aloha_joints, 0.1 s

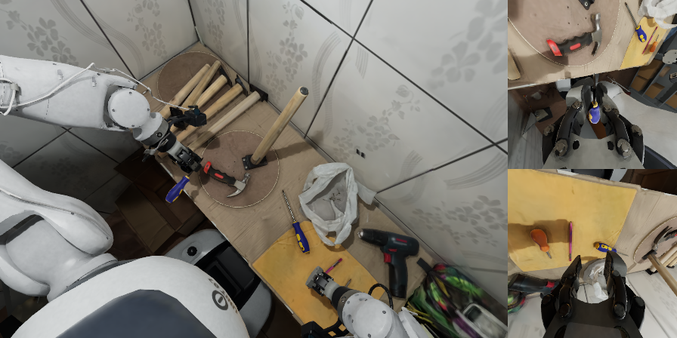R joints -125 42 117 -127 -121 -28 -33, 288 -165 124, -4 30 -95, -13 94 30, 42. L joints 86 46 -57 -130 -64 -16 -32, 252 292 179, 13 -52 -85, 15 -83 53, 4. Camera 232 30 840, 20 21 -96, 73 -69 0
[1.494, 0.809, -0.990, -2.274, -1.122, -0.272, -0.563, 0.04, -2.190, 0.727, 2.050, -2.224, -2.105, -0.486, -0.580, 0.35]

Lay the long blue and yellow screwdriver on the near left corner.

[1.484, 0.844, -0.879, -2.159, -1.013, -0.346, -0.617, 0.00, -2.183, 0.764, 1.980, -2.177, -2.189, -0.551, -0.604, 0.35]
